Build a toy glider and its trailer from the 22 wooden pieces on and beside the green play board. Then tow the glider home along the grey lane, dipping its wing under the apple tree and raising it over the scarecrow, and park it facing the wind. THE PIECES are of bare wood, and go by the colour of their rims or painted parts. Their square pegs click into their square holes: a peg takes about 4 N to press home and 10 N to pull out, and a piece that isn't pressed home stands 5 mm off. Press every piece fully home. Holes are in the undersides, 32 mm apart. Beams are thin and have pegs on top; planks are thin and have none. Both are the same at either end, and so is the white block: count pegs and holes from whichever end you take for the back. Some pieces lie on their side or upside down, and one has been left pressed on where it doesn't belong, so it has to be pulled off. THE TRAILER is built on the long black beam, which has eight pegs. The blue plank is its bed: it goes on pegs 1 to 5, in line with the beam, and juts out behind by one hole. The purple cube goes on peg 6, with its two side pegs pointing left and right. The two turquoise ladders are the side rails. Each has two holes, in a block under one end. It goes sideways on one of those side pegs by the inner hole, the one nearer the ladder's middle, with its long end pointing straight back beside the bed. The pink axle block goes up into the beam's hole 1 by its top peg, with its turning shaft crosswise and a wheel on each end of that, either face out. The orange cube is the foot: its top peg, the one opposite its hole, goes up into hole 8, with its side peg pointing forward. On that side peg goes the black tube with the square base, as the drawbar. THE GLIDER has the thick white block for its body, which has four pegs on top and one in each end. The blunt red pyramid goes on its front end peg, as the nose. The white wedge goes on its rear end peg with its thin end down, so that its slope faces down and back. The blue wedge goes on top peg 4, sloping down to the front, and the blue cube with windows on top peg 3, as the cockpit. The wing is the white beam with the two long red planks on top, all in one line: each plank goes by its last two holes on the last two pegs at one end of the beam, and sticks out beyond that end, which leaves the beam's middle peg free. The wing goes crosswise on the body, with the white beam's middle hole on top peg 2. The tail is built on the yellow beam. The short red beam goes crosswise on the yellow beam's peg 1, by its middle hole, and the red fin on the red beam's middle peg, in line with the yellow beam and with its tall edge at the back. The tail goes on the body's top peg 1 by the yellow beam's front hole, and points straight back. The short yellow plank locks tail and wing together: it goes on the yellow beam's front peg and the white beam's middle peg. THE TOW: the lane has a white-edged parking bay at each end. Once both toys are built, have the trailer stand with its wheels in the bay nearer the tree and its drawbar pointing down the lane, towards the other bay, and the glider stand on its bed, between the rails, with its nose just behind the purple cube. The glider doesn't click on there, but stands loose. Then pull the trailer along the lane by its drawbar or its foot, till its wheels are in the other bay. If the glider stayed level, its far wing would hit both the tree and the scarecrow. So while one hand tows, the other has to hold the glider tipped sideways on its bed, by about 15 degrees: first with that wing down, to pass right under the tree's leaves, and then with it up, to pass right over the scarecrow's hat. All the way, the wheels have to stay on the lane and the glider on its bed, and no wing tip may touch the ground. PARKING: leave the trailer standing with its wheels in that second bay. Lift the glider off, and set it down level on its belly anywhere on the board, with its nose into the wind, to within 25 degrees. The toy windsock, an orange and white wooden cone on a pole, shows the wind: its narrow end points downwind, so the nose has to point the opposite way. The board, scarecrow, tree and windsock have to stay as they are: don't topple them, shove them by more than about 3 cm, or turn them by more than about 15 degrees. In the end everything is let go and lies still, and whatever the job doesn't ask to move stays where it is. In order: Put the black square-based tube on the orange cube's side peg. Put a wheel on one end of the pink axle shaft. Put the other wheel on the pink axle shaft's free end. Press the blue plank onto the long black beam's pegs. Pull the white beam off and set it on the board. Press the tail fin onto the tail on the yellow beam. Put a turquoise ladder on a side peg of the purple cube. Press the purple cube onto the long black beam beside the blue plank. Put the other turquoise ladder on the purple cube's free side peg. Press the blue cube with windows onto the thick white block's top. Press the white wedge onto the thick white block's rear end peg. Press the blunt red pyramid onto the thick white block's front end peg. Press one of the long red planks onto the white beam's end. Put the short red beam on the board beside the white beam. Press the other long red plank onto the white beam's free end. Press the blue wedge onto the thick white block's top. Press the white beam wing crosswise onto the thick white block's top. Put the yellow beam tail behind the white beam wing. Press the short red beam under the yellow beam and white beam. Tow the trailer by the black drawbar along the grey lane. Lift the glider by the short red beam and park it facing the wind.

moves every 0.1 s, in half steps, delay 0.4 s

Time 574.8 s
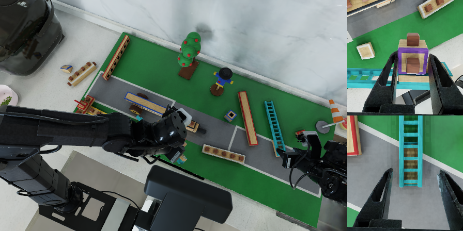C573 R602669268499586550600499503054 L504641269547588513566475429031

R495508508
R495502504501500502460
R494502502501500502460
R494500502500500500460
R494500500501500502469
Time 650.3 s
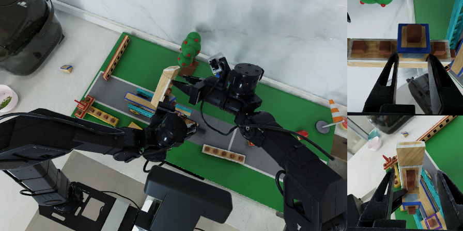C573 R508619311421530554560554558049 L493634302508546588464584459031

R557518481493500488500 L503498503493496488490
R571522480490504485500 L502494506493494486490
R546510487495502491500 L502494506496494489490
R544510486495500491500 L504492505495494487490
R557520481493500488500 L506494504493492481490
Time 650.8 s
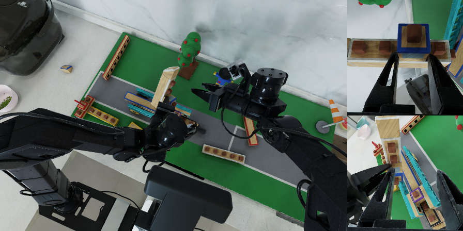C573 R522624306425542552566552554049 L493635302509548587467584457031

R572524482492504484500 L507492506490490478490
R547510489496504491500 L502494506494494485490
R544510488495502491505 L501492508495494487490
R558516483493500486505 L503494507491490482490
R572522482490504485500 L505494507490490478490
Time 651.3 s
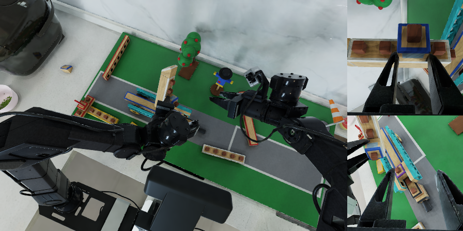C573 R536629302431553549573547550049 L495634301512553584482584449031

R546512491496504491500 L503494507494494485490
R545514489496502491500 L500494506495494487490
R556516485493500486500 L503494507491490482490
R573522483490504485500 L505492507490490478490
R547514493496504489500 L503492507494494485490
